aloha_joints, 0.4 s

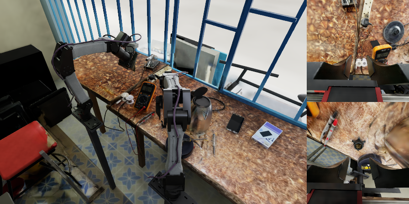R joints 43 115 95 -64 -1 2, 271 -65 88, 7 8 -99, 65 -76 -1, 69. L joints -4 82 72 -40 -5 -12, 363 304 191, 64 4 -77, 14 -99 6, 50. Camera -278 -458 853, 54 48 -70, 67 -75 0
[-0.067, 1.435, 1.248, -0.696, -0.084, -0.201, 0.57, 0.743, 2.011, 1.651, -1.110, -0.010, 0.033, 0.79]

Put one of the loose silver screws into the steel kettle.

[0.205, 1.615, 1.182, -0.684, 0.030, -0.074, 0.58, 0.743, 2.041, 1.638, -1.081, -0.004, 0.015, 0.80]
